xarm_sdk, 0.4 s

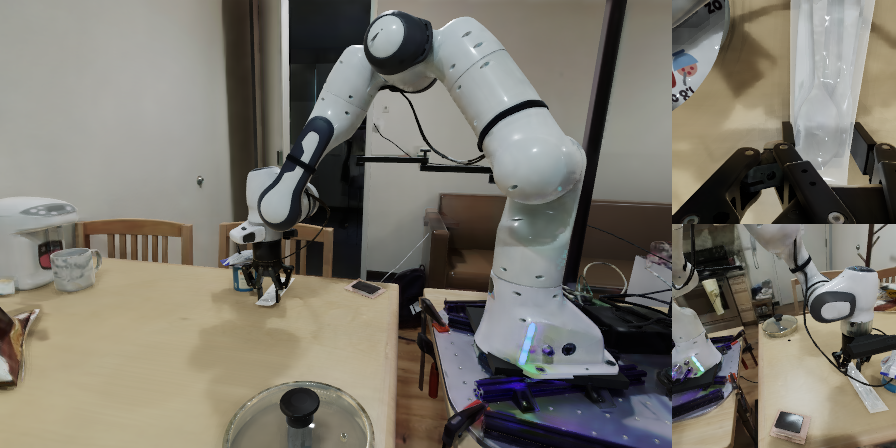R 552 -198 14, -1 -1 -100, -100 -1 1, 45. Camera 252 618 420, 14 -96 -23, -99 -15 2
arm.set_servo_cartesian([551.7, -198.0, 13.5, 179.3, -0.4, -89.6])
arm.set_gripper_position(434)

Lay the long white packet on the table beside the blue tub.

arm.set_servo_cartesian([561.3, -202.9, 10.1, 180.0, 0.0, -88.2])
arm.set_gripper_position(40)
